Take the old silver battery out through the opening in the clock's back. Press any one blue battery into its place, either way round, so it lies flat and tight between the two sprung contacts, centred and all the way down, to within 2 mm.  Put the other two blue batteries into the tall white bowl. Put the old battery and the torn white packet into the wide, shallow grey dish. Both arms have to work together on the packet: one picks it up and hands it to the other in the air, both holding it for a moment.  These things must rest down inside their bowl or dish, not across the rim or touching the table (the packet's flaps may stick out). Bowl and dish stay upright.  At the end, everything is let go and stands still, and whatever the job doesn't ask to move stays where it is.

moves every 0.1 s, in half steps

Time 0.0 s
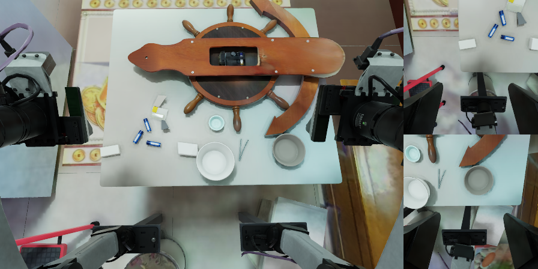C576 R570618284500587549600501497087 L432620282499590544600501501087

L512524513496486497495
L522548527491470493495
L521548525491472493500
L519552534491462493496
L515558540491454493500
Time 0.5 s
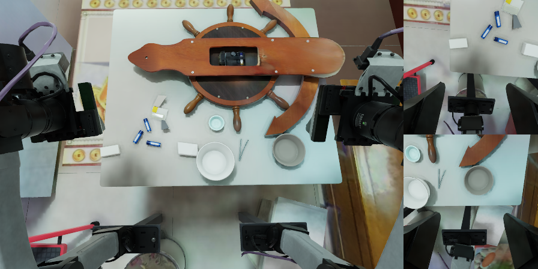C576 R570618284500587549600501497087 L436628285498592539599496513080

L512548533493460495500
L517556536491458493495
L517560540491452493495
L514550532491462495500
L517558534489458493495
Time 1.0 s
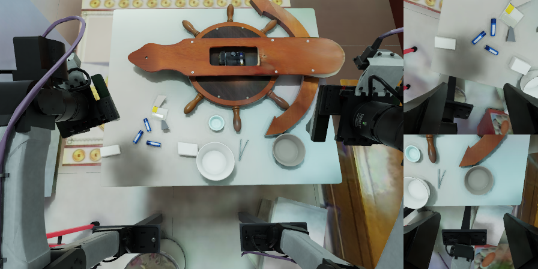C576 R570618284500587549600501497087 L441639292495595532593493535074

L519562536489454493495
L516552528491462495500
L518560530489458495495
L521564534487454494495
L516552526489462495500
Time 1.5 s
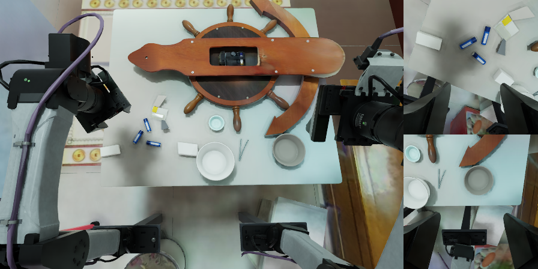C576 R570618284500587549600501497087 L445647297494596526583490554066

L518562528487460496500
L522566529487454494500
L517554522490462497500
L520564526485460496500
L522568527485456494500
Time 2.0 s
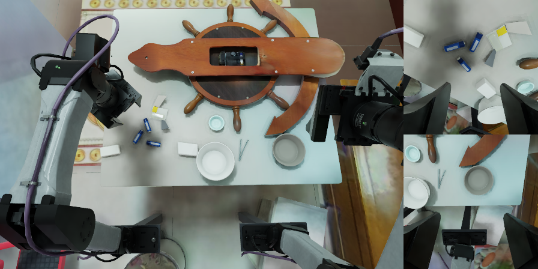C576 R570618284500587549600501497087 L450659304495598517567491574066

L517556522487464496500
L522558527487460494495
L527556533487456494495
L524544527489464493500
L526548527489464491500
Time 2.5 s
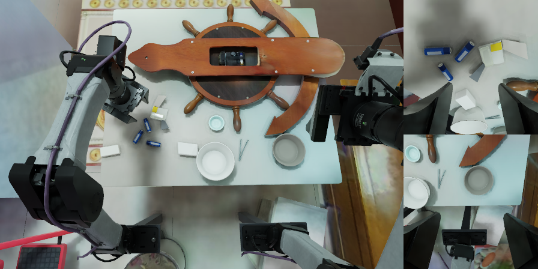C576 R570618284500587549600501497087 L454672309495600508549495587061

L527542525491464491500
L528540529491464491500
L523530519491474493500
L522526515491476493500
L520522512491478493500
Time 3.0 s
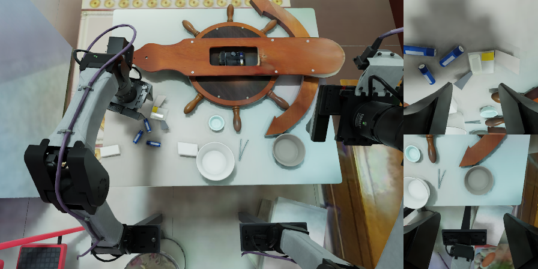C576 R570618284500587549600501497087 L457678314497600505533497594061

L520522512491480493500
L519524508491484493500
L517522504491486493500
L515518504491486495500
L515518506491488495500
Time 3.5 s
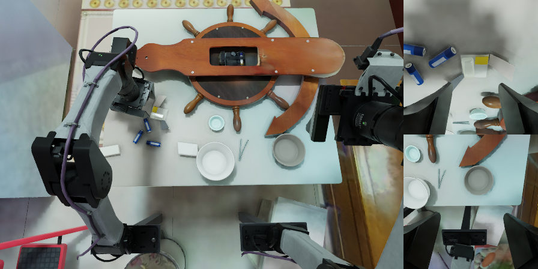C576 R570618284500587549600501497087 L459682316499600503525498597061

L515518506491488495500
L514518500491490495500
L512512496492492497500
L509508495494496497500
L509506495494498497500
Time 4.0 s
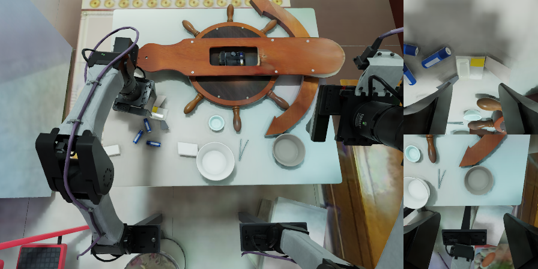C576 R570618284500587549600501497087 L460683317500600502520498598061

L509506493494498497500
L507506493492498497500
L507506493492498499500
L505504489492498499500
L502502484492500501500
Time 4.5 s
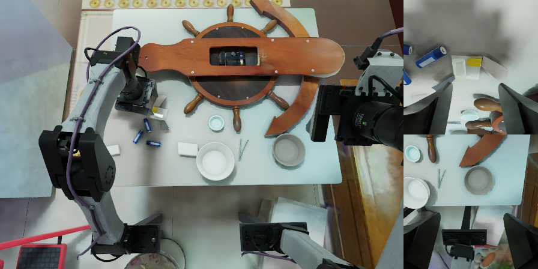C576 R570618284500587549600501497087 L461684318501600501519499598061

L500500484494500501500
L499500490
L497500492
L497500496
hold
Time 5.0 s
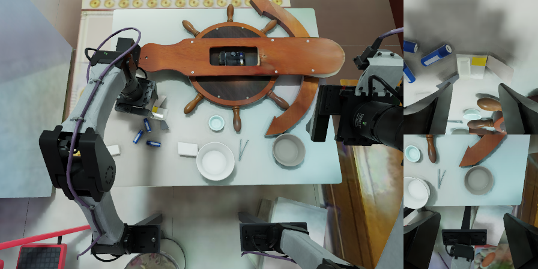C576 R570618284500587549600501497087 L461684317501600499519501598061

hold
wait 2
L500500498500516500500
L502500498500532500500
L504500497500548500500
L506500499500556500500
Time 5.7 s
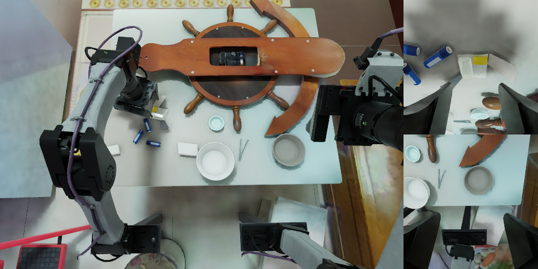C576 R570618284500587549600501497087 L461684316501600499531501595061

L508502499500562500500
L506502497500564500500
L505502495500564500500
L503502496500564500500
L504502497500564500500
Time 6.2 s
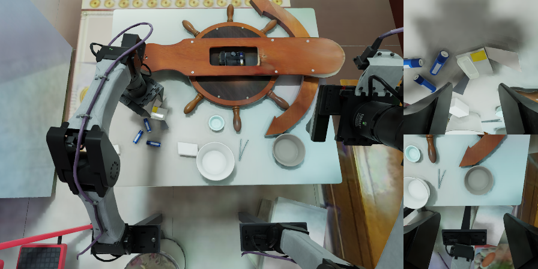C576 R570618284500587549600501497087 L462684316501600499558501581061

L504504497500566500500
L504504497498566500500
L504504497498566500500
L504504497500564500500
L502502498500564500500
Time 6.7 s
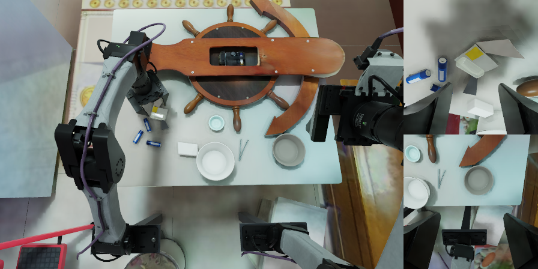C576 R570618284500587549600501497087 L464684315500600498585501552061

L502502498500564500500
L502502502500564500500
L502504500500564500500
L502504500500564500500
L502504500500564500500
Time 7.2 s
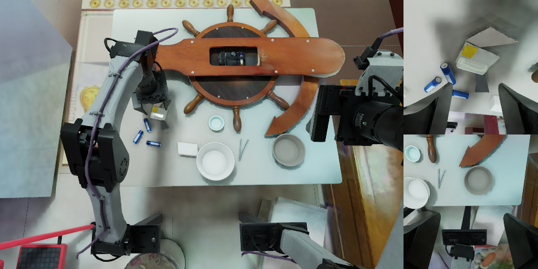C576 R570618284500587549600501497087 L464684315500600498598500519061

L502504502500566500500
L503504504500566500500
L503504504500564500500
L503504504500564500500
L503504504500564500500
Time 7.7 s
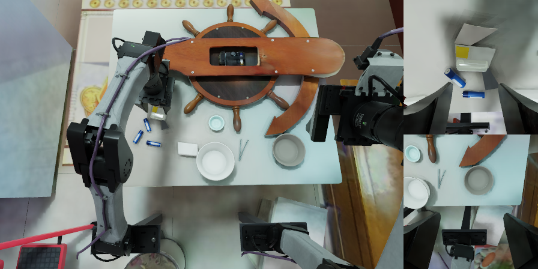C576 R570618284500587549600501497087 L465684314500600498599500484061

L503504504500564500500
L503504504500564500500
L503504504500564500500
L503504504500564500500
L502504502500566500500
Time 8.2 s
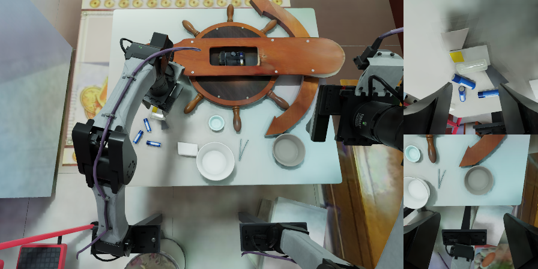C576 R570618284500587549600501497087 L467684314499600498587500450061

L502504502500566500500
L500504500500564500500
L500502500502564500500
L502498502504564499500
L505492507508564497500
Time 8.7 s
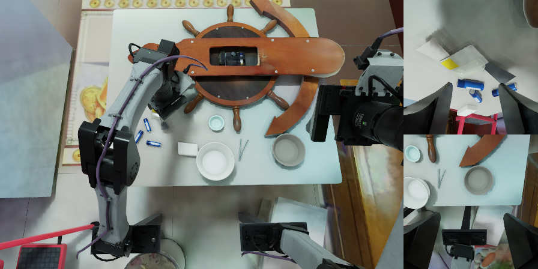C576 R570618284500587549600501497087 L467687311497600492564496423061

L506484517511564494500
L507476521513564494500
L509470523515564494500
L511468523517566492500
L511468521517566492500
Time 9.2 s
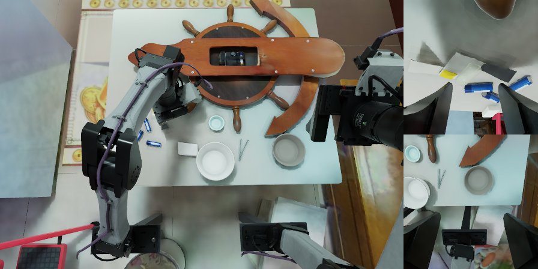C576 R570618284500587549600501497087 L467688310496600491533493406061

L511470521515566492500
L511470523515564492500
L513472522515564494500
L513472521515564494500
L513472521515566492500
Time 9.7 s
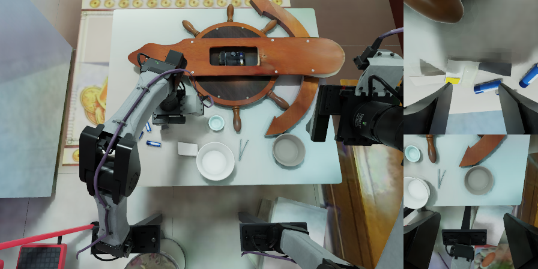C576 R570618284500587549600501497087 L468688310496600492498492400061

L509470523515550494500
L507470523515532494500
L507472523515520494500
L507472519515512494500
L506472517516510496500
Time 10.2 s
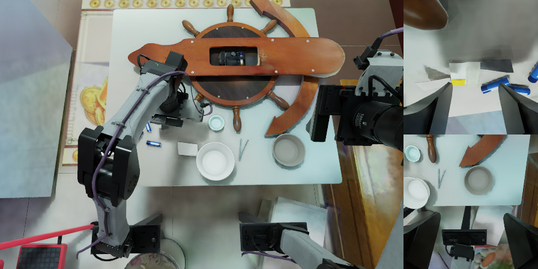C576 R570618284500587549600501497087 L468688311496600493483492402061

L506472517514508496500
L506474517514506496500
L506484513510504497500
L503496508
hold
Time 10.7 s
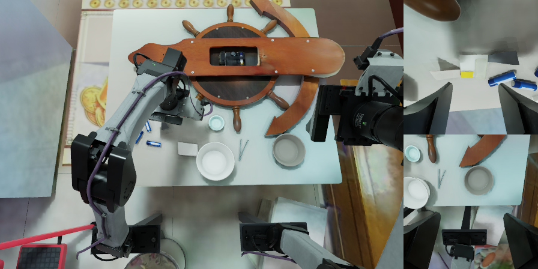C576 R570618284500587549600501497087 L469684313499600500480500402061

L500506498
L500504498
L500504498
L498502498
L498502498
hold
L498502498
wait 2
L500520498
L502534500
L502534502
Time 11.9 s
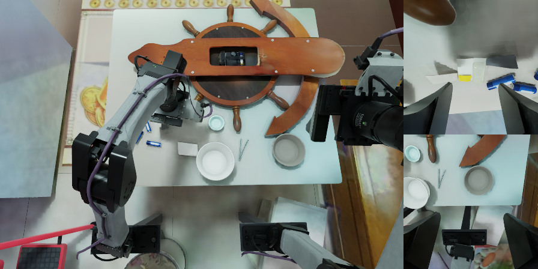C576 R570618284500587549600501497087 L469686312499600499479499402061

L505534505
L505536507
L504540503
L504542503
L504538501
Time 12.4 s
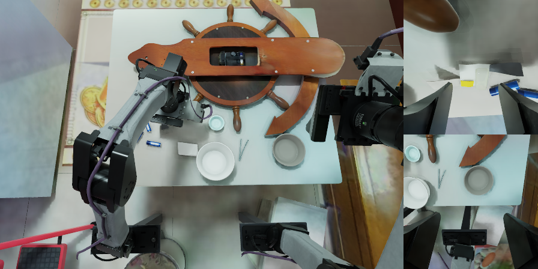C576 R570618284500587549600501497087 L470689313500600501479501402061

L502540500
L502544498494498503500
L502548498492498503500
L502544498492498503500
L501540496494498503500
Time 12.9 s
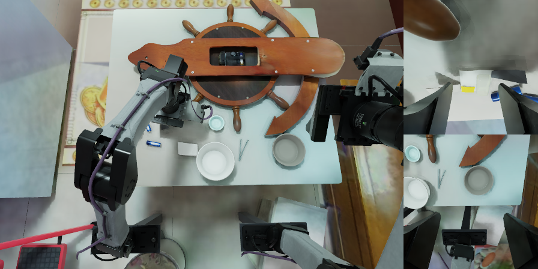C576 R570618284500587549600501497087 L470691314499600501479501402061

L502532498
L500530498
L500528498
L499528496494498503500
L499526496494498503500
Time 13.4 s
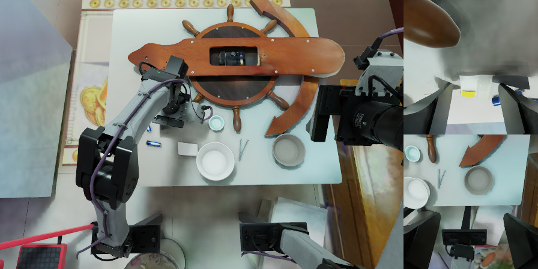C576 R570618284500587549600501497087 L470694313499600500479500402061

L499518496
L500506498
hold
hold
L500500500500500500460
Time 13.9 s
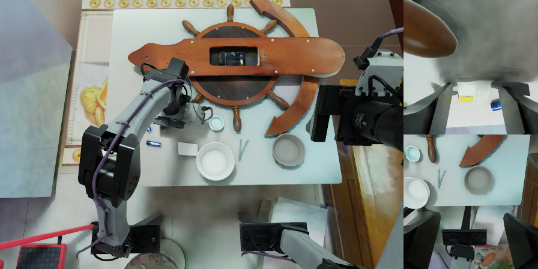C576 R570618284500587549600501497087 L470695313499600499480499402053

L500500500500500500460
L500500498498500500460
L500500498498500500460
L500500498498500500460
L500500498498500500460
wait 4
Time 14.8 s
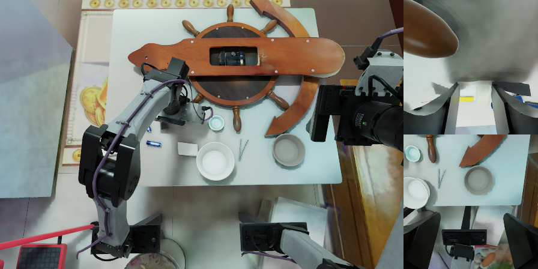C576 R570618284500587549600501497087 L470695313498600499480499402041

L499486506
L500470512
L502442512
L503414506
L499424496
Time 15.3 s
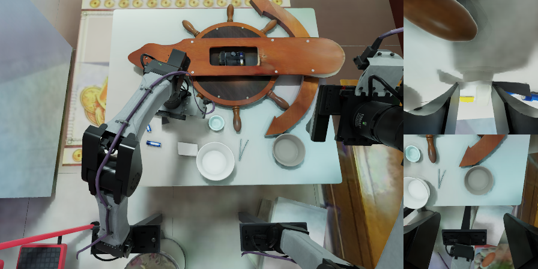C576 R570618284500587549600501497087 L471689317499600500480499402041

L502444486498486500490
L509460477496472501490
L516464482498458498490
L519468487500450498490
L518480484498446498490
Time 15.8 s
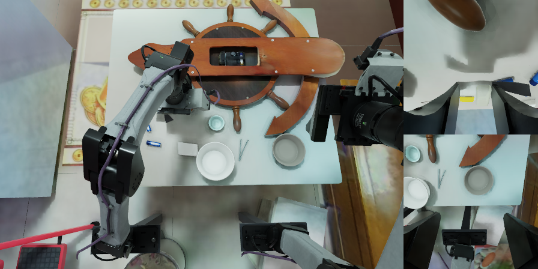C576 R570618284500587549600501497087 L473683316498600499499499400041

L517486480496444497490
L521486479496442497490
L526484482497442496490
L528482482497442494490
L530484480497442494490
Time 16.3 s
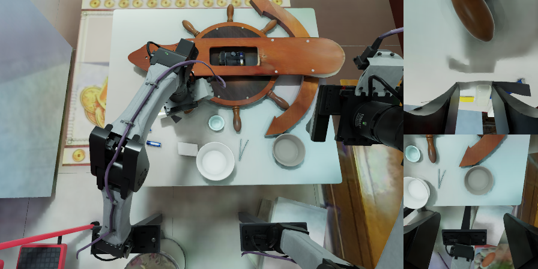C576 R570618284500587549600501497087 L477683314499600498532498405041

L528482480497442494490
L530482482497442494490
L530484484497442494490
L530484484497442494490
L530484482495442495490
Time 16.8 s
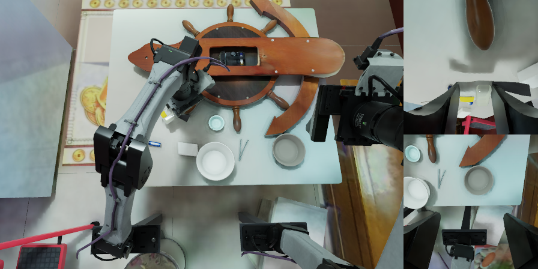C576 R570618284500587549600501497087 L481681312500600497562497422041

L530484482497442494490
L532484484497442494490
L532482484497442494490
L532482486497442494490
L532482486497442494490
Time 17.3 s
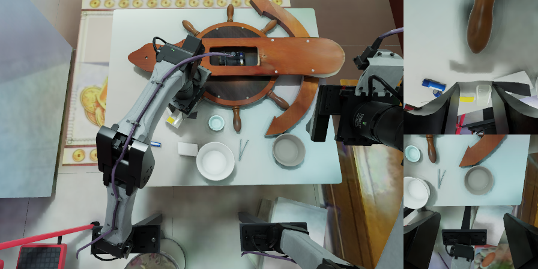C576 R570618284500587549600501497087 L486680310502600496585496448041

R490514503497514504500 L530482486497442494490
R479530507491530509500 L532482486497442494490
R471542512490542513494 L533482488499442494490
R470546516490550513494 L533480488499442494490
R474544520490556513493 L533480488499442494490
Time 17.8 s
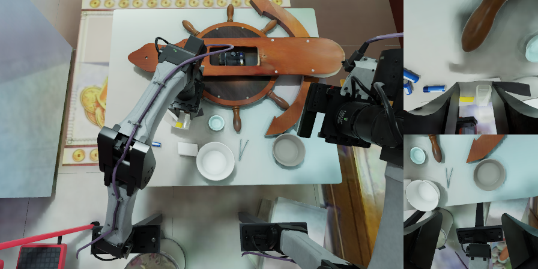C576 R564625284501590543598507481081 L490680308503600496598496480041

R475544521490558513500 L535478487499442494490
R475548523490560513495 L534476485499440494490
R475550521489560511500 L534476485497442494490
R475550521489560511495 L534472485497442492490
R475548521489560511500 L535468487499442492490
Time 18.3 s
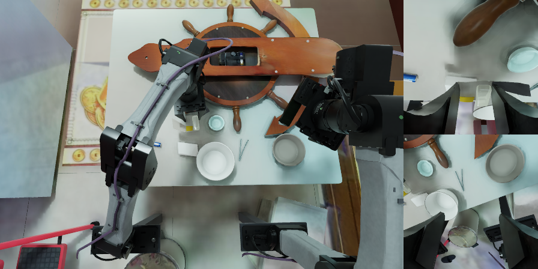C576 R559633286505594534588512453075 L495681306504600494599496512041

R472548520490560513495 L534466485499442492490
R472550518488558514500 L536464485499442494490
R470552516487558512500 L539458487503442492490
R470552518487558512500 L537452489505442491490
R470552516487558512500 L537448491505440491490
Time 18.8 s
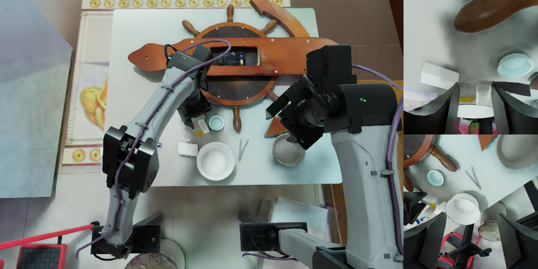C576 R551642289506597523564514425071 L500682302504599489588502548041

R472552516485558512500 L540442501509440489490
R472552514485558512500 L540442501511440489490
R467554512485558512500 L540444499509442489490
R465554511484556514495 L540444501509442489490
R463552511484556516495 L541444503511442489490
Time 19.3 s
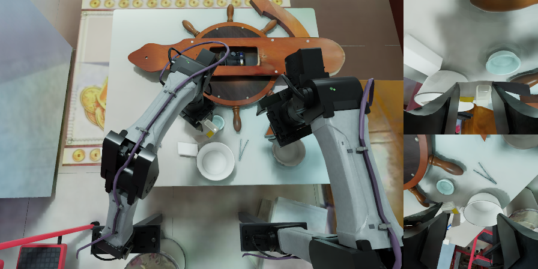C576 R547651292506599514539511409069 L505681300506599489569504572041

R461552511484556516495 L538446501509440489490
R461554507484556516500 L538444501511440489490
R461550507484552516500 L539442503511444489490
R464546505484548516500 L535444504511450489490
R470538504486542514500 L531446506511456489490
